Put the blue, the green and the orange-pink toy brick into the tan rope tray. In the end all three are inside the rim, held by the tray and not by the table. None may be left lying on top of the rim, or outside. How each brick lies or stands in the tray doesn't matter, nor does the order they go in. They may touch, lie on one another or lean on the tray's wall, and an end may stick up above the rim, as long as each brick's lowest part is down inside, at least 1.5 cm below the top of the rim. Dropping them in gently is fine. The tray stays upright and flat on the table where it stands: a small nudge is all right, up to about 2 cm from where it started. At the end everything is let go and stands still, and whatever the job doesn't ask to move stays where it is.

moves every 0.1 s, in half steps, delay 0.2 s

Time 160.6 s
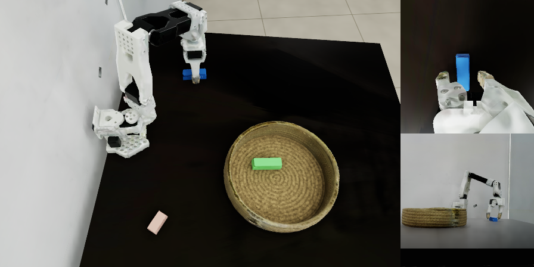C563 R497635359501600502496498600042

R500502488500498500470
R502500486498500500477
R500500490498500500486
R501502494498500500491
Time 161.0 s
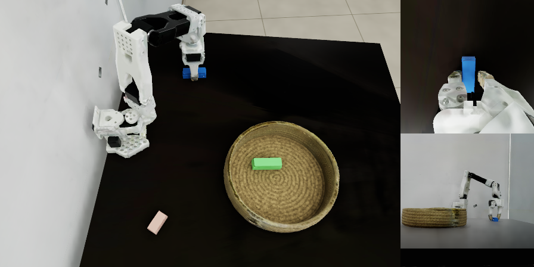C563 R496636357501600501496499600020

R506492489500498500491
R512482486500498500491
R519476480502498500490
R523474478500496498490
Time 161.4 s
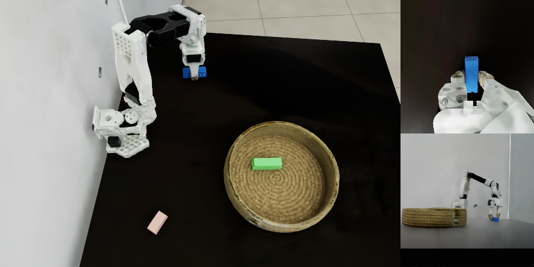C563 R496636357501600501495499600018

R528470473502494498490
R533468468502494498490
R529474470502496498490
R524480475501496496490
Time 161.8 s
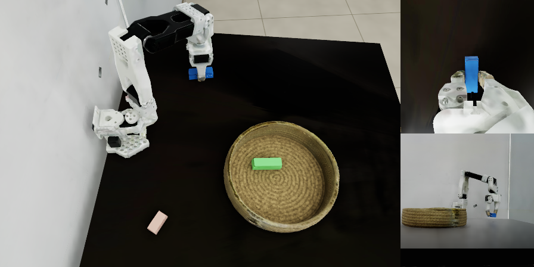C563 R501630351502600502491499600018

R514488485
R507494493
R501498496
R501498496
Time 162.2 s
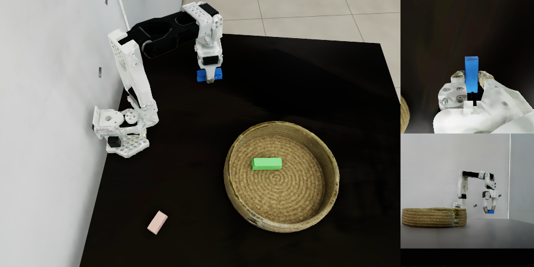C563 R505627348503600503489498599018

R501498496
R501498496
R501498496
R501498496
R501498496
R501498496
R501498496
R501498496
R501498496
R507490483500498500490
R513484467500494498490
R520478454499494496490
R523476445499494496490
R524476439499494496490
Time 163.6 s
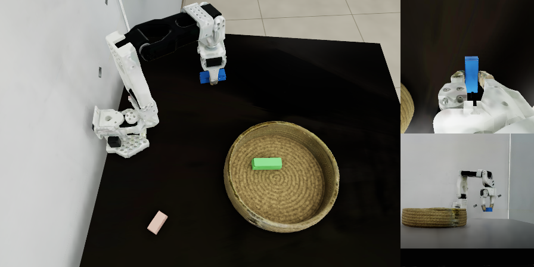C563 R507624344505600504486497599018

R525476437497492494490
R526478439497494494490
R526478439497494494490
R525480437495494495490
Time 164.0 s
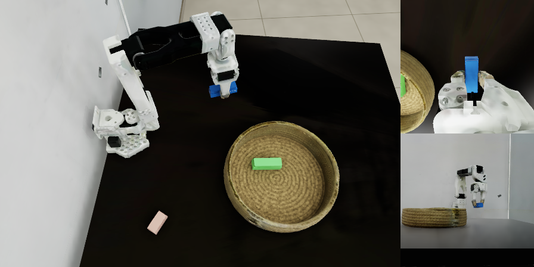C563 R512620332508600503480499598018

R525484435495494497490
R523490435496494499490
R523492435495496497490
R523496435493496497490
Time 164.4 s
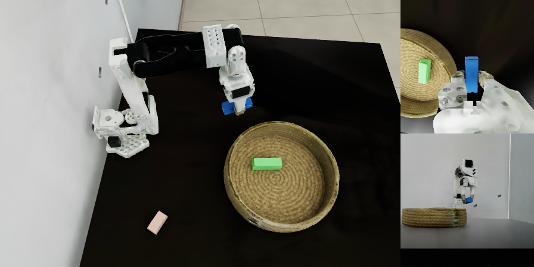C563 R518616319513599501475502597018

R523498435494494499490
R523504435494494499490
R525510433494494499490
R523518437494496499490
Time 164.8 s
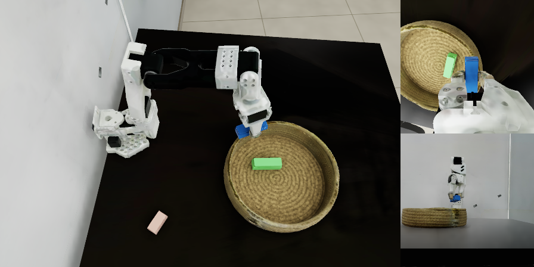C563 R524615306516599497471507595018

R522526439493496497490
R517532448496494499490
R513534459496496499490
R509526470
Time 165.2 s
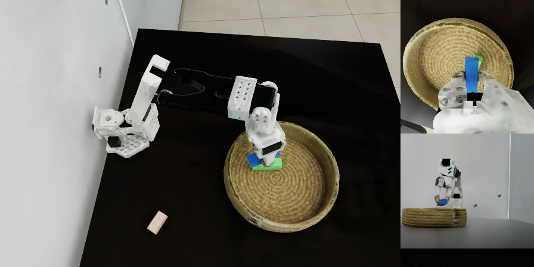C563 R528619295516599495467510594018

R504524477498498500490
R505524481
R501522484
R500518486498498500490
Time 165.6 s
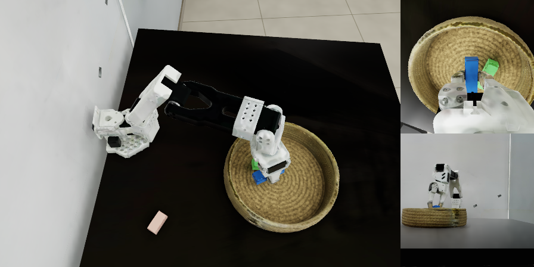C563 R531625289518598493465513593018

R500510488
R498510490
R498514490
R498514490
